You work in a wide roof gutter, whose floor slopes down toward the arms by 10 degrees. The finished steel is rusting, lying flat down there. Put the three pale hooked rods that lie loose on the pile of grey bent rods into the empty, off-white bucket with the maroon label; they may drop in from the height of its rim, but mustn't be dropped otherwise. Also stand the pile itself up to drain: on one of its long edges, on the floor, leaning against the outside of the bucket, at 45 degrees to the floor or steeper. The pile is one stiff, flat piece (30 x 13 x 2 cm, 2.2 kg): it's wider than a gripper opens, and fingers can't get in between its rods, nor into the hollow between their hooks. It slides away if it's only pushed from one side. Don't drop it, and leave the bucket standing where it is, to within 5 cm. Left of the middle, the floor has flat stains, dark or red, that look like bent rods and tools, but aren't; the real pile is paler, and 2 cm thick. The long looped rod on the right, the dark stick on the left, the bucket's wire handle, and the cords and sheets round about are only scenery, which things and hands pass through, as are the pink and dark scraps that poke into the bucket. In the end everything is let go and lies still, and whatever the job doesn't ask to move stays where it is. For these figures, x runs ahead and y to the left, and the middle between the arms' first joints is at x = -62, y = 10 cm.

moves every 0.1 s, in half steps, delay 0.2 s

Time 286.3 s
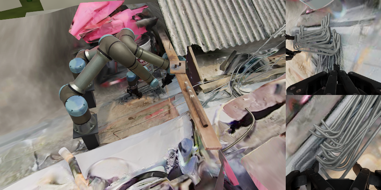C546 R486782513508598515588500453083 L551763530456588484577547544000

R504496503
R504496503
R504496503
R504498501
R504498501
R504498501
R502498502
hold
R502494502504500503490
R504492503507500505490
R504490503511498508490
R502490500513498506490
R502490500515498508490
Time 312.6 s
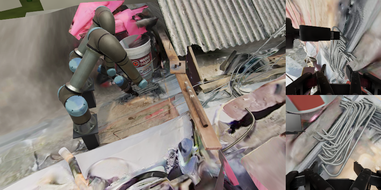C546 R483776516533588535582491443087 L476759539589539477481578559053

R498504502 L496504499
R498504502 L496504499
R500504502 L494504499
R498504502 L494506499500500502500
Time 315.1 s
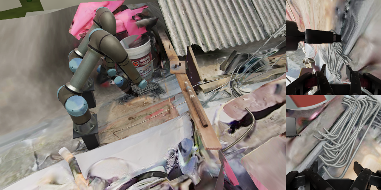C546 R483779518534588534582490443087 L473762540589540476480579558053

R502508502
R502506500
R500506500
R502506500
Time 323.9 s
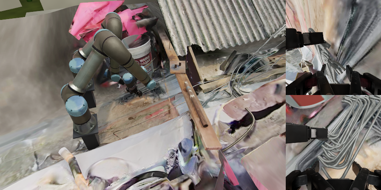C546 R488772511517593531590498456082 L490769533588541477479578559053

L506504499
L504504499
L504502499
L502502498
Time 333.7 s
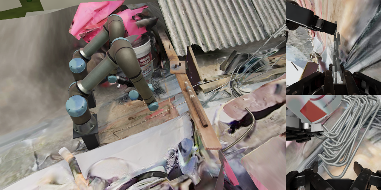C546 R489773509504574567589528464087 L490762532593525475488590543020

R525476493498508500500
R519482497
R523484497500508500460
R526486500498510502460
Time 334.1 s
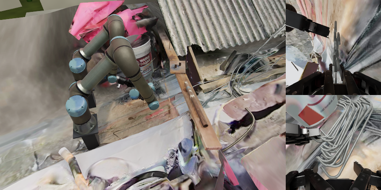C546 R492770508506575566588527461087 L490762532593525475488590543020

R534482501498512502460
R532482500498512502460
R532480500498512502460
R532482500498512502460
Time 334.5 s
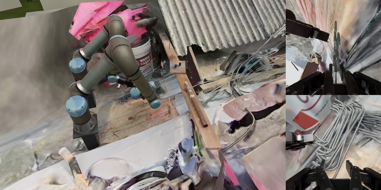C546 R496767508509576564585528456050 L490762532593525475488590543020

R534486505498510502466
R533490509498510502482
R533490511498508502492
R531492510498508502500
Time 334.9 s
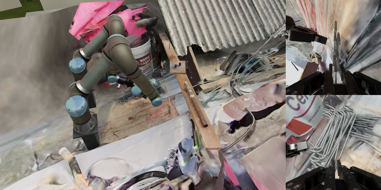C546 R502765508512577563581529449004 L490762532593525475488590543020

R531492508500508502500
R531494510498510502500
R525496508498508500500
R525498510498506500500
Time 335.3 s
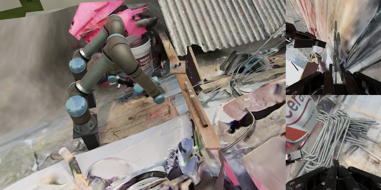C546 R508763509515578561578529444000 L490762532593525475488590543020

R527498510500506502500
R533498513500508502500
R531500512498508502500
R531500512498506502500
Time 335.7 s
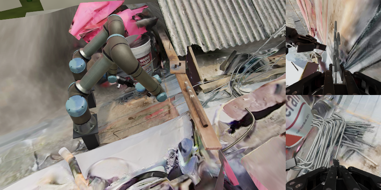C546 R512763511517579559575529440000 L490762532593525475488590543020

R531498512498506502500
R527498512500506502500
R527498512500508500500
R529500512500508502500
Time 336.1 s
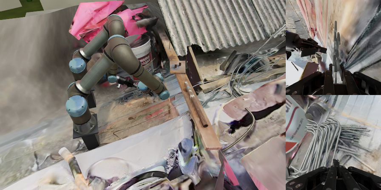C546 R518763513519580558572529437000 L490761532593525475488590543020

R531498512498508502500
R531500512498506502500
R531498512498506502500
R531500512498508502500
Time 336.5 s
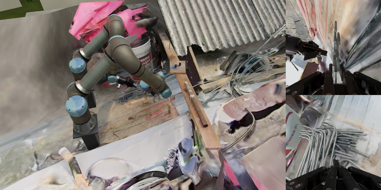C546 R523763515521580556568529433000 L490761532593525475488590543020

R527498512498508502500
R525500512500506500500
R527498512500506500500
R529500512500506502500
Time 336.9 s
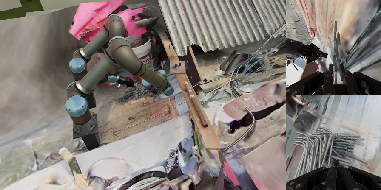C546 R529763517523581554565529430000 L490761532593525475488590543020

R529498512498508502500
R527500512498506502500
R523498511498506502500
R521500509
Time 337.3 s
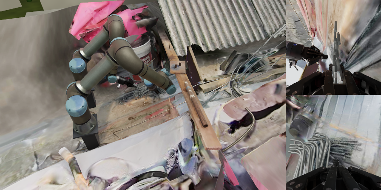C546 R534763519524582553562529427000 L490761532593525475488590543020

R517502510500504500500
R513506510
R511508512500504500500
R509506509
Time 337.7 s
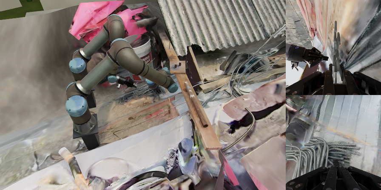C546 R537763521525582551560529425000 L490761532593525475488590543020

R507506511500504502500
R507504509
R507504509
R505504507
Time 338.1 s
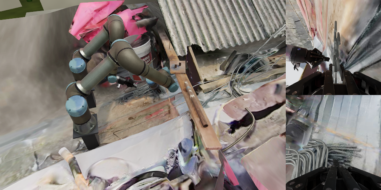C546 R539764523526582551558529424000 L490761532593525475488590543020

R503506506
R501506506
R501504506498502500500
R501504506
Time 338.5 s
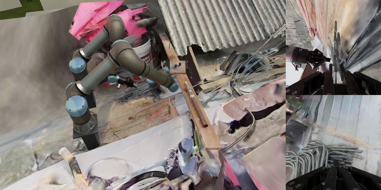C546 R540765524526582551557529424000 L490761532593525475488590543020

R503504506
R501504504
R501502504
R501502504
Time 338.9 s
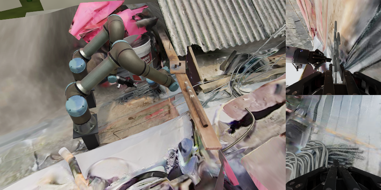C546 R540766524526583550557528423000 L490761532593525475488590543020

R501504504
R501504504
R501504504
R503502506
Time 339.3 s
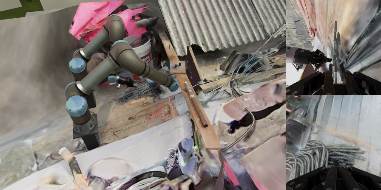C546 R540767525526583550557528423000 L490761532593525475488590543020

R501502506
R501502506
hold
hold
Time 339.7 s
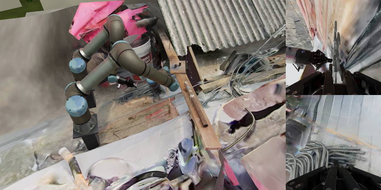C546 R540767526526583550557528423000 L490761532593525475488590543020

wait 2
R495502509500502500500
R492506517502504502500
R492506517 L500498500504500501490
R495504509 L500496502506500503490
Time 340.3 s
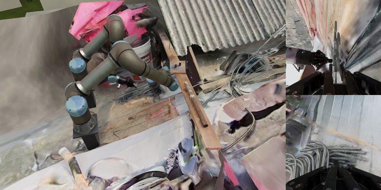C546 R540768527526583550556529422000 L490761532593525475488590543020

R494500511500502500500 L497492504509500505490
R492500513 L495490507511500508490
R490500517500504500500 L493490509515500508490
R500500500500500500500 L500500500500500500490
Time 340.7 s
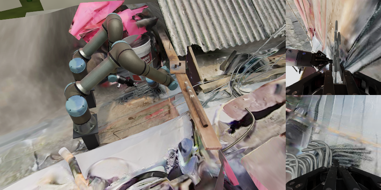C546 R539768529527583549555529421000 L490760533593528476486587546020

R500500500 L500500500500500500490
R508498483
R504500488
R505500493
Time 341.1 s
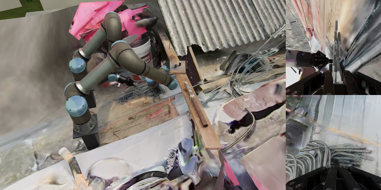C546 R539769529527583549554529421000 L490760533593530477485586549020

hold
hold
hold
hold
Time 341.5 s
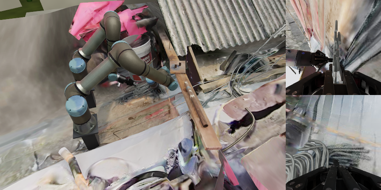C546 R539769528527583549554529421000 L490759533593530477484585550020

R498496502
R497492504
R497492506
R499494506
R499496504
R499498504
R499498504
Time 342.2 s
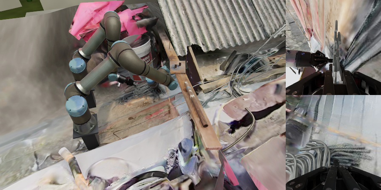C546 R539768528526583549554529421000 L490759533593530477485586549020

R499498504
R499498504
R497498506 L498500502502500500490
R497498506 L497498504504500503490
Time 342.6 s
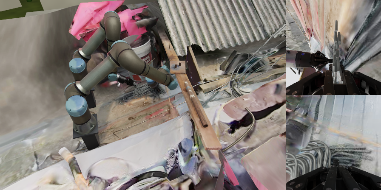C546 R539768529527583549554529421000 L490760533593530477485586549020

R497498508500502498500 L497496506506500503490
R497498508 L497494508506500503490
R495498509502502500500 L499494510508500503490
R495496509 L497492510508502503490
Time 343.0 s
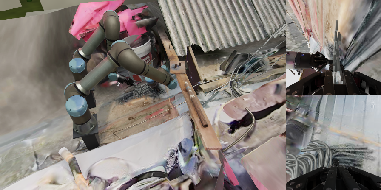C546 R538768530527583549554529421000 L489759534592532477483584551020

R494498511502502500500 L499492510508502503490
R494498511 L497492508508500503490
R494498511500504500500 L499492508508500503490
R492498511 L499492508510500503490
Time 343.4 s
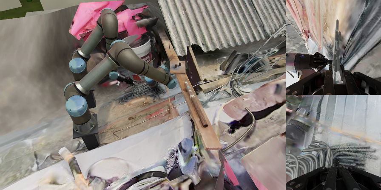C546 R537768531527583549553530421000 L489759535591535478482581555020

R492498511 L499492510508502503490
R494498513 L499492508508500501490
R494498513500502498500 L499492508508500501490
R494498513 L499492508510500501490
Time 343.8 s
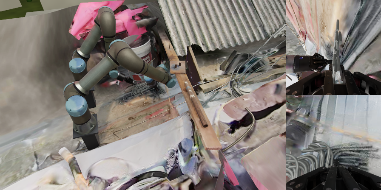C546 R536768533528583549551530420000 L488758537590539480480578559020

R500500500500500500500 L500500500500500500490
R500500500 L500500500500500500490
R501500492
hold
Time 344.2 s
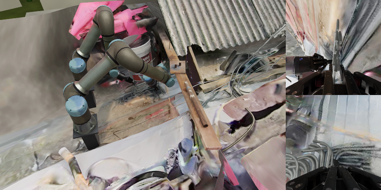C546 R536768533528583549552530420000 L488758537590539481480577561020

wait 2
R498504500
R496506501500502498500
R495506503
R495502503
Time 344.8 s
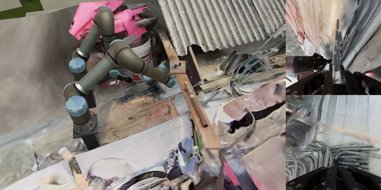C546 R536768533528583549551530420000 L487757537590540481479576562020

R501496504
R499496506
R499496506
R499496506
R497496508
R497496510
R497496510
R500500500
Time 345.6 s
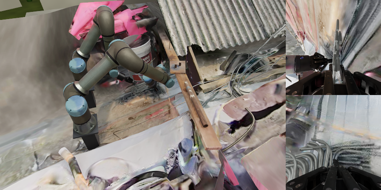C546 R535769533529583548551529419000 L487757538590540481479576562020

R500500500
R499502496
hold
hold
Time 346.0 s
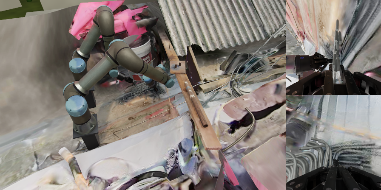C546 R535770533529583549551530419000 L487757538590540481479576562020

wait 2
R506494503 L500498500
R510490503 L500496500500500502490
R513488506 L502494502497500504490
R514488504 L500494502
R513492506 L500494502497500504490
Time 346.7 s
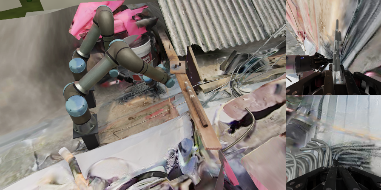C546 R535769533529582549551530419000 L488757537589540481479576562020

R511498506 L500494502
R505502505
R501502504
R497502504
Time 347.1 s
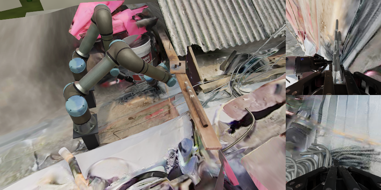C546 R538767534529582549551530419000 L488755538589542480478576561020

R497502504
R495504503
R497504504
R497504504
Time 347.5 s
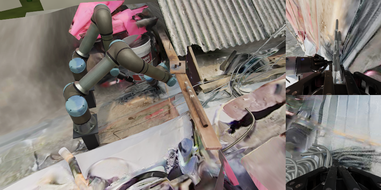C546 R538767535529582549551530419000 L488755538589542480478576561020

R497502504
R495502505 L500500500500500502490
R495502505
R495502507 L500498502502500502490
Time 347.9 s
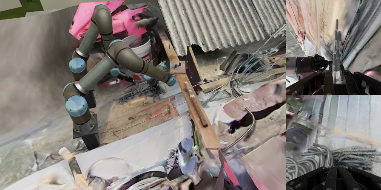C546 R537767535529582549551530419000 L488755538589542480478576561020

R495502509500502500500 L499496504504500503490
R492502513 L499496506506500503490
R500500500 L500500500500500500490
R500500500500500500500 L500500500500500500490
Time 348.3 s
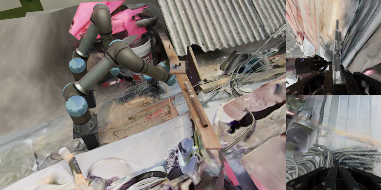C546 R537767536529582549551530419000 L488755538588544481477575562020

R506502487
R507500493
R503502492
hold
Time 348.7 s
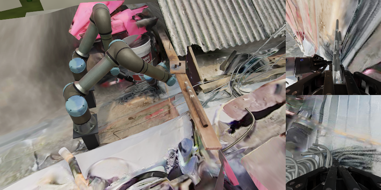C546 R537767535529582549551530419000 L488755538588544481477575562020

hold
R501494492
R502488482 L500498498
R504480474 L500498498502500500490
R504478474 L503496496504500503490
R502478474 L503496496506500503490
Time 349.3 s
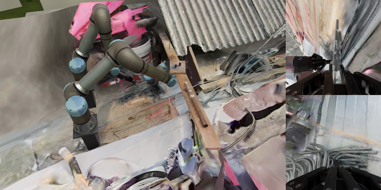C546 R538766532529583549551530419000 L488755538588544481476575562020

R500480474 L503496494506498503490
R495480475 L501496496506498503490
R491480477 L501496496506500503490
R489480476 L500496498506500503490
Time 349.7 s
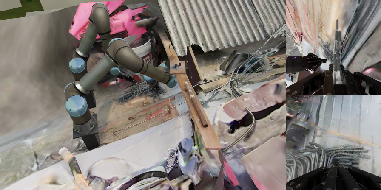C546 R537763527529583548551530419000 L488754537587546483474572565020

R489480476 L501496496506500503490
R489480476 L501496496506500503490
R487480478 L501496496506502503490
R485482478 L501498496506502501490
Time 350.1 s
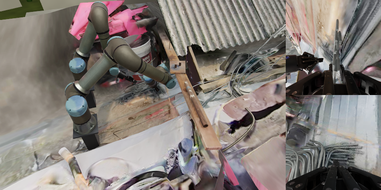C546 R535759523529583548551530419000 L488753537586548485473569567020

R483482479 L502496498506502503490
R483484477 L502496498
R483482477 L502496498506500503490
R483484477 L502496498
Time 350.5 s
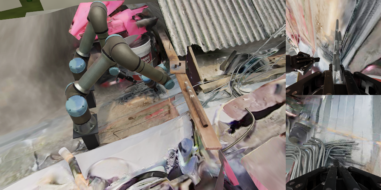C546 R532757519529583548551530419000 L488753537585550485473566570020

R488486484 L500496498506500501490
R486490484501500504540 L500496500504502503490
R482490483505502511540 L500496498506502503490
R477490479506502515540 L502496500508504503490
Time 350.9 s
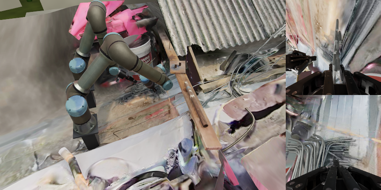C546 R529755516528583549551530419000 L489752536585551487472564572020

R476490481506502515540 L502496500508502503490
R477490479504502515540 L502496500508502503490
R480492485505502511540 L502496498
R480492483505502511535 L502496500506502501490
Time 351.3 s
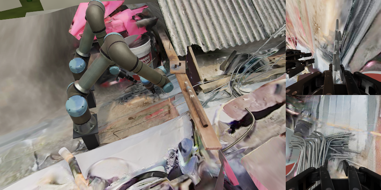C546 R524753512521583551547538420052 L489751536583554488472560575020

R478494485505500511522 L502496500506504503490
R476492481504502515509 L502496500508504503490
R474494480506502515500 L502496498508504503490
R474494480506502515500 L502496500508502503490
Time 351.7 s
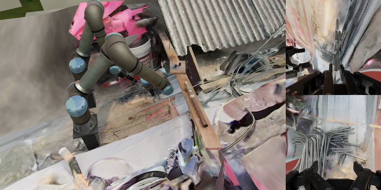C546 R521752509516583553543543421087 L489751536583555488473557577020

R478494483505500511500 L500496500506502503490
R480494485504500513500 L500496500506502501490
R478494483504502513500 L500498500508504501490
R474494480504502515500 L502498500508504503490
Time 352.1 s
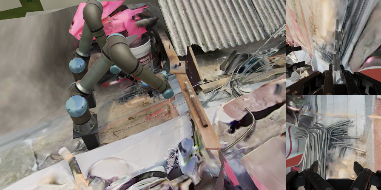C546 R516751506509583556539549422087 L489750536581557489473553580020

R472496480504502515500 L502498500508504503490
R474494480506502515500 L502496500506502503490
R480496485504502513500 L502496500506502501490
R487500490503500506500 L502494502510504503490
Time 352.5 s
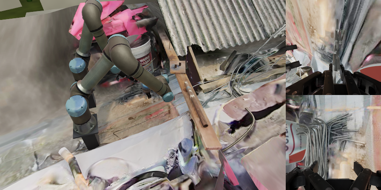C546 R511750502501581558532555423087 L489750536580559490474549584020

R496500497 L502494502514508504490
L501494504516510504490
L501496504516510504490
L501496506512508504490
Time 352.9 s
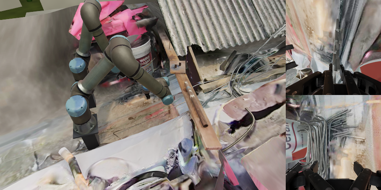C546 R509750501499580560531557424087 L489749537579561492476543587020

L501498506510508503490
L497500510506506501490
L492500511504506501490
L486502510
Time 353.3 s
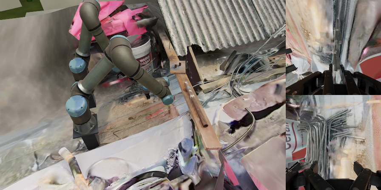C546 R510750501499580560531557424087 L490748538577563492480536591020

L483504508500504502490
L487504504
L486504502
L488504502
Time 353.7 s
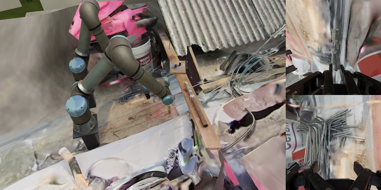C546 R510750501499580560531557424087 L488748540577563490483535592020

L486504502
L487504504
L486504502
L488502502
